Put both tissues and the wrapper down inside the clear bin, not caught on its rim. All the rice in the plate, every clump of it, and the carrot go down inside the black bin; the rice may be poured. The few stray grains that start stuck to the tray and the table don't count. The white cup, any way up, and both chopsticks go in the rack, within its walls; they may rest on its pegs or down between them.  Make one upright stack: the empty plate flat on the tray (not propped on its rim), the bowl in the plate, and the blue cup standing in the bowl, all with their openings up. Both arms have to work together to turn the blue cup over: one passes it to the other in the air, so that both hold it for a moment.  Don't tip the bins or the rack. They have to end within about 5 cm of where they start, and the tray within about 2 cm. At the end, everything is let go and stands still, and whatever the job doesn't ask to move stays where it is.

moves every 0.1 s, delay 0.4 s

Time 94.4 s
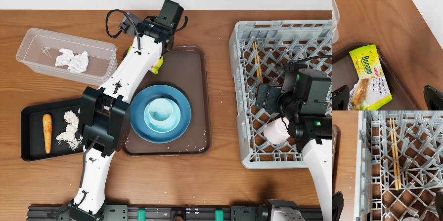C570 R575675332503572570600500495091 L481694381466578552552470580072

L494525501496499504500
L490520502496499504500
L491520502496499504500
L493520501496499504500
L493520501496499504500
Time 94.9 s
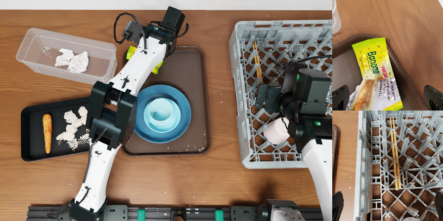C570 R575675332503572570600500495091 L481701381464580548551474582072

L493521501496499504500
L493521501496499504500
L493521501496499504500
L493519500497500503500
L494512500498500502500
L495505500
L496504500
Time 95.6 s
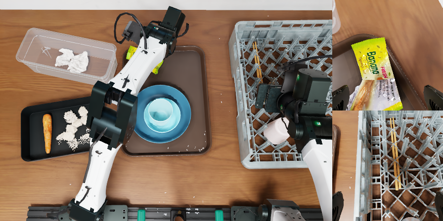C570 R575675332503572570600500495091 L481703381463580547551475582072

L498504499
L499505499
L499505498
L499504498
L500502499
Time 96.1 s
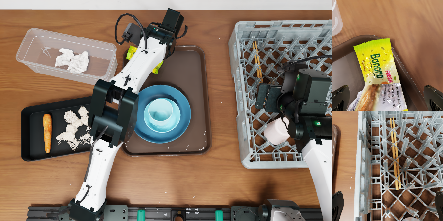C570 R575675332503572570600500495091 L479705381462580546551477583072

hold
hold
hold
L499513500499500501500
L498526501498499501500
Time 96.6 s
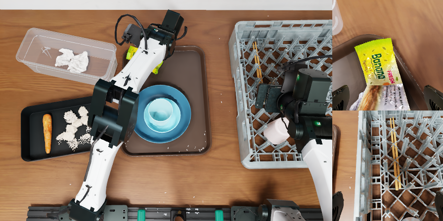C570 R575675332503572570600500495091 L479707381462580546552477583072

L496534503495499502500
L495537504492499502500
L496529506491499502500
L500518507491500501500
L504508507495500499500
L504509505496500498500
L507507502498500497500
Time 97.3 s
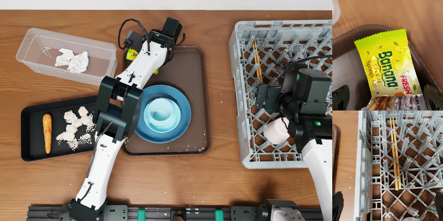C570 R575675332503572570600500495091 L476721381457583536551489585072

L510505501499501497500
L510505500500501497460
L510505500500501497460
L510505500500501497460
L509505499499501497460
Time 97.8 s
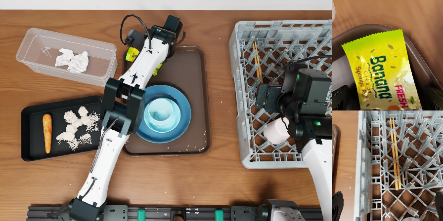C570 R575675332503572570600500495091 L476721382455583533552494585072

L509505499499501497460
L509504499499500497490
L508504500499500497490
L506504499
L504504498
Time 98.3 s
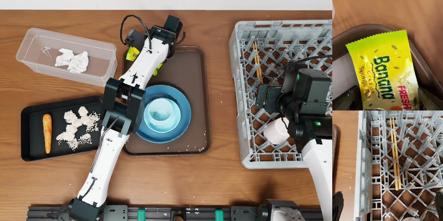C570 R575675332503572570600500495091 L477722383456583533552493585053

L504504497
L504504497
L504504497
L503504497
L503504498
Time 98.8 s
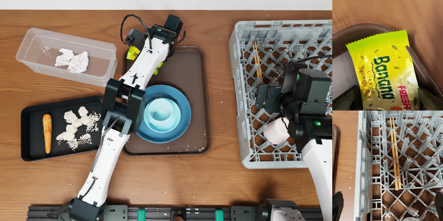C570 R575675332503572570600500495091 L477722383456583534551493585053

L503504497
L503503498
L503503498
L503503498
L503503499
L502503498
L502503498
L502503498
L503492498502501499490
L504481499505501498490
L506456500511501497490
L508431502516502496490
L503408506522502496490
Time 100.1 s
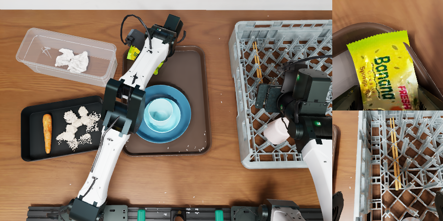C570 R575675332503572570600500495091 L477722383456583534551492586053

L493387512528500497490
L467385513527495500490
L449395509524491503490
L431414501514486506490
L418427495506482509490
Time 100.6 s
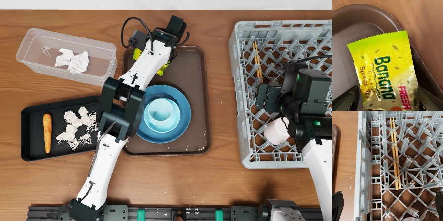C570 R575675332503572570600500495091 L484708382469583547552473581053

L407443486500482511490
L403447485501484511490
L401447482500485511490
L401447479499486511490
L415460485499487512490
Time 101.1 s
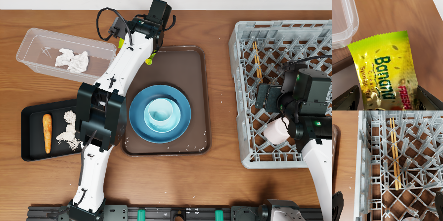C570 R575675332503572570600500495091 L468695379464583542543474587053

L428472490499488512490
L446492493497493511490
L455511496494497510490
L464526495491499509490
L470532495490500509490
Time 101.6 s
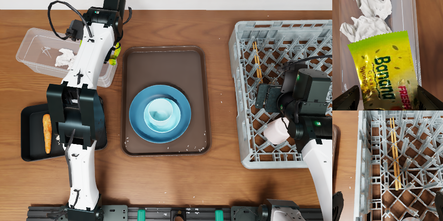C570 R575675332503572570600500495091 L438693372455586523525487596053

L475521499494500509490
L476509504497500509490
L476495506501500509490
L476486509503500509490
L479475508505501509490
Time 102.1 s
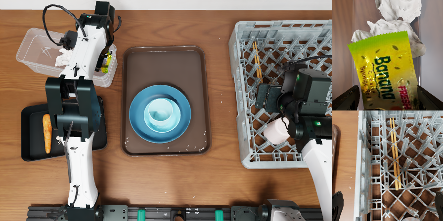C570 R575675332503572570600500495091 L434710370456589511525501597053

L482471506505501510490
L482471506505501510490
L481471506505500510490
L479471506505500510490
L479471506505500510490
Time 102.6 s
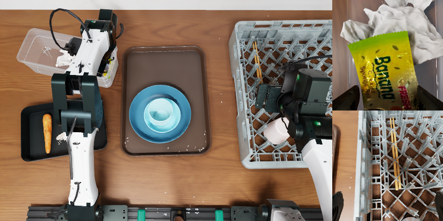C570 R575675332503572570600500495091 L434716369456589507525505597052

L479471506505500510490
L479471506505500510490
L482471506505500510490
L483472506505500509490
L485474506506500507490
L488478505505499505490
L491485502503499504490
L496496501
L499503499
L501504499
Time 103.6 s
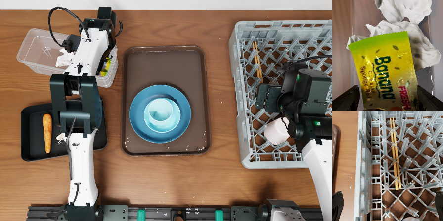C570 R575675332503572570600500495091 L430709371450586511526503597052

L501504499
L502504499
L501504499
L501504499
L501504499
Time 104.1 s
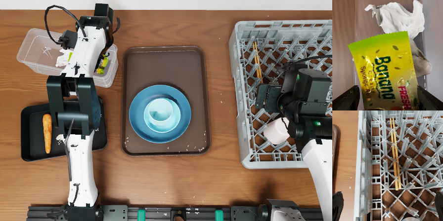C570 R575675332503572570600500495091 L429708371448585511525502597052

L501504499
L501504499
L501504499
L501504499499500499514
L501503499499500499511
L501503499499500499509
L501503499
L501503499
L500503499
L500488501502500500500
L500474503505500501500
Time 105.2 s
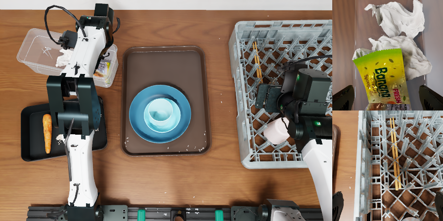C570 R575675332503572570600500495091 L429708371449585511525502597063

L500459501509500502500
L499444500513501502500
L494438491510511501505
L489441486506522500505
L488454476498534500509
L489464471492543501507
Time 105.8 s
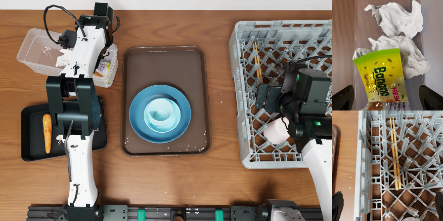C570 R575675332503572570600500495091 L429701371449584517526496596064

L494469465488550501511
L498470463488553501508
L501471462489553499509
L503473462490551499506
L505473470493545499507
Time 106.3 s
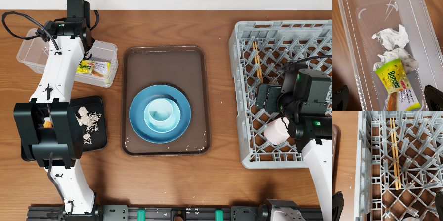C570 R575675332503572570600500495091 L423684360462586534562497578079

L506472480497540500500
L507477489499530500500
L506479494501523500500
L508485500502515499500
L509491503503509499500
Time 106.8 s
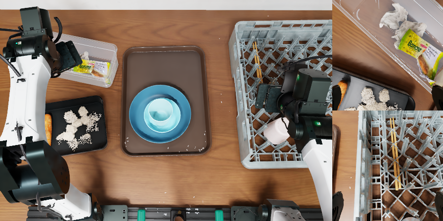C570 R575675332503572570600500495091 L421674347483591537593502537090

L508491504503505499500
L506491503503503499500
L505491503503503500500
L505491503503503500500
L505491503503503500500
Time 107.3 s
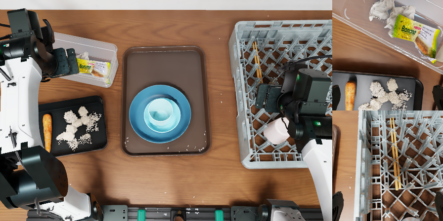C570 R575675332503572570600500495091 L422674346489593536597502524090

L505491503503502499500
L504491503503502499500
L503491502503501500500
L502492502
L501493501
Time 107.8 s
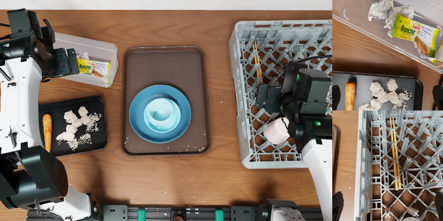C570 R575675332503572570600500495091 L422674346490593536597502523090

L501496502
hold
hold
hold
hold
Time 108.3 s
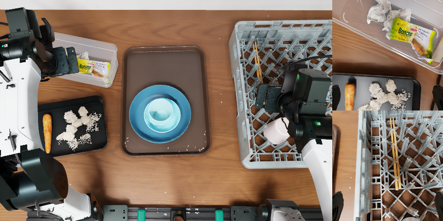C570 R575675332503572570600500495091 L422672346490592539597501522090

hold
hold
hold
hold
hold
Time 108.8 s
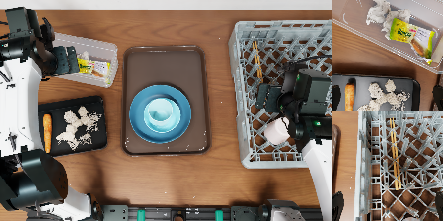C570 R575675332503572570600500495091 L423672346490592539598501522090

hold
hold
hold
hold
hold
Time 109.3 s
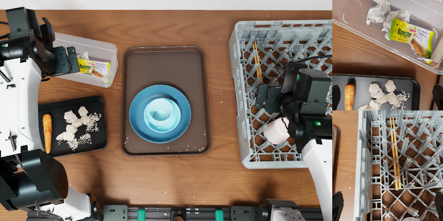C570 R575675332503572570600500495091 L423672346490592539598501522090

hold
hold
hold
hold
hold
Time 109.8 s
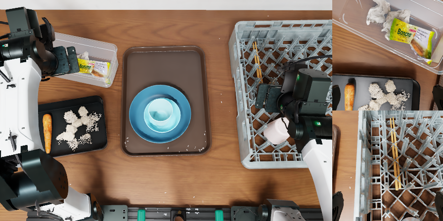C570 R575675332503572570600500495091 L423672346490592539598501522090

done
